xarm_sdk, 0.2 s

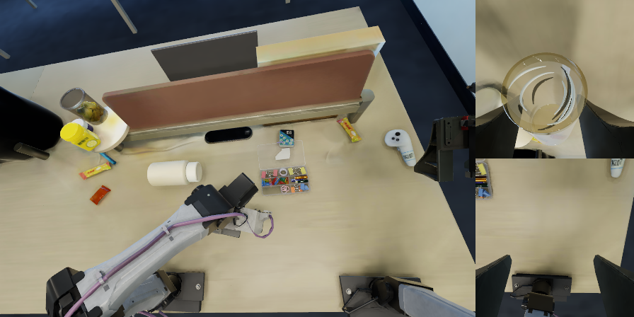R 273 -348 315, 46 3 -89, 4 -100 -2, 87. L 217 150 101, 6 9 -99, -98 20 -4, 58. Camera 149 -11 715, 37 14 -92, -1 -99 -15
right.set_servo_cartesian([273.0, -348.2, 315.0, -178.9, -27.2, 1.7])
right.set_gripper_position(846)
left.set_servo_cartesian([217.0, 149.6, 100.6, -177.9, 5.9, -101.3])
left.set_gripper_position(564)

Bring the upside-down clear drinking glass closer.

right.set_servo_cartesian([272.9, -348.0, 314.9, -179.0, -27.3, 1.7])
right.set_gripper_position(845)
left.set_servo_cartesian([206.3, 187.6, 65.9, -180.4, 16.2, -104.1])
left.set_gripper_position(383)
